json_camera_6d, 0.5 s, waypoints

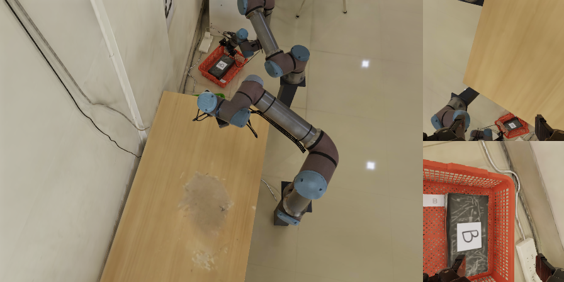R 97 -683 2719, -38 16 91, -70 -69 -18, 88. L 74 -139 1605, 30 1 95, -91 30 28, 87. Camera 2343, 1 -46 -89
{"right": {"position": [0.097, -0.683, 2.719], "rotation": [-0.602, 0.706, -0.374, -0.701, -0.691, -0.176], "gripper": 0.088}, "left": {"position": [0.074, -0.139, 1.605], "rotation": [0.282, 0.954, -0.098, -0.912, 0.299, 0.282], "gripper": 0.087}}

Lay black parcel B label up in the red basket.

{"done": true}
